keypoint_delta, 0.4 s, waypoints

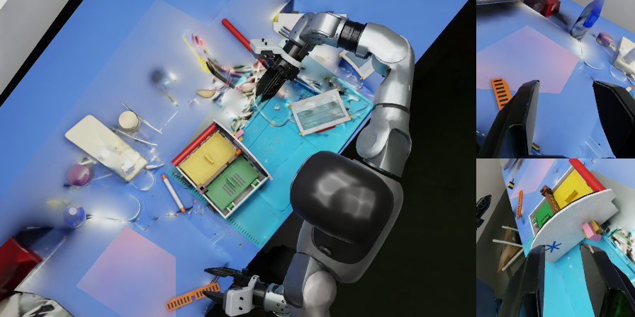R 53 1046 331, -58 44 -69, -25 71 66, 26. L -63 1084 -69, -93 29 20, 12 -27 95, 42. Camera 1206, 0 98 18, 100 0 0

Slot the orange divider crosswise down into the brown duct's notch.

R500500500499503503501497497 L497532527492552408541528398
